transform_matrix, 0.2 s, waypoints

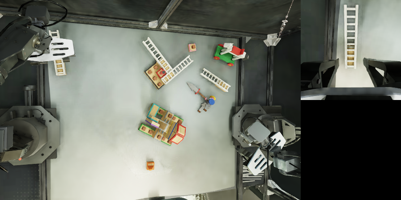R -37 -270 194, -1 1 -100, -64 76 1, 36. L 256 369 70, 0 0 -100, 15 -99 0, 49. Camera 144 198 711, -3 -24 -97, 1 -97 24
right matrix: -0.765 -0.644 -0.011 -0.037 -0.644 0.765 0.006 -0.270 0.005 0.012 -1.000 0.194; gripper: 0.036
left matrix: 0.989 0.150 0.000 0.256 0.150 -0.989 0.004 0.369 0.000 -0.004 -1.000 0.070; gripper: 0.049

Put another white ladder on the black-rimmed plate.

right matrix: -0.766 -0.643 -0.011 -0.037 -0.643 0.766 0.005 -0.270 0.005 0.011 -1.000 0.194; gripper: 0.035
left matrix: 0.988 0.151 -0.004 0.256 0.151 -0.988 0.006 0.370 -0.003 -0.007 -1.000 0.065
